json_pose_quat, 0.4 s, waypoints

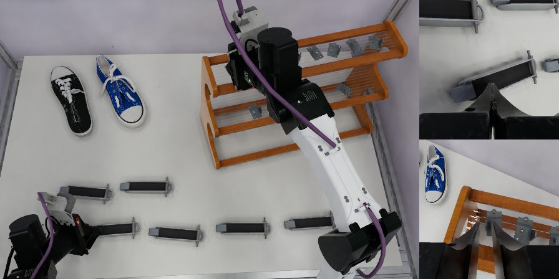R 492 -95 337, 81 39 -44, 44 -90 -1, 17. L 197 249 42, 66 -46 -59, -22 -87 44, 0. Camera 7 2 1003, 41 -5 -91, -4 -100 4
{"right": {"position": [0.492, -0.095, 0.337], "rotation": [0.121, -0.826, -0.188, -0.517], "gripper": 0.017}, "left": {"position": [0.197, 0.249, 0.042], "rotation": [0.253, 0.892, -0.014, 0.375], "gripper": 0.000}}

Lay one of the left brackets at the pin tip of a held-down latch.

{"right": {"position": [0.494, -0.095, 0.327], "rotation": [0.120, -0.819, -0.183, -0.530]}, "left": {"position": [0.201, 0.250, 0.030], "rotation": [0.246, 0.886, -0.019, 0.392]}}
